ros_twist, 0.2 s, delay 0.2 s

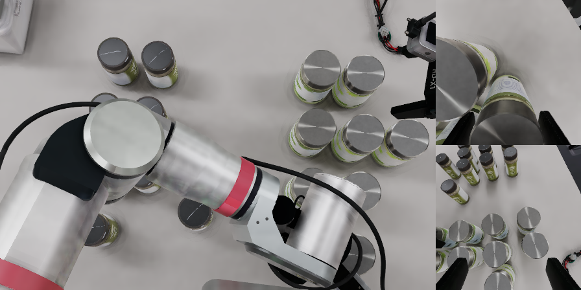R 428 -227 246, -1 64 -77, 98 -14 -13, 87. L 178 -127 98, -9 -10 -99, -76 65 0, 71. Camera 170 14 967, 18 2 -98, 12 -99 0

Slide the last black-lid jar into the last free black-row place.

right_twist: {linear: {x: 0.000, y: 0.000, z: 0.000}, angular: {x: 0.00, y: 0.00, z: 0.00}}
right_gripper: {position: 0.088}
left_twist: {linear: {x: -0.001, y: 0.001, z: 0.118}, angular: {x: 0.00, y: 0.00, z: 0.00}}
left_gripper: {position: 0.082}
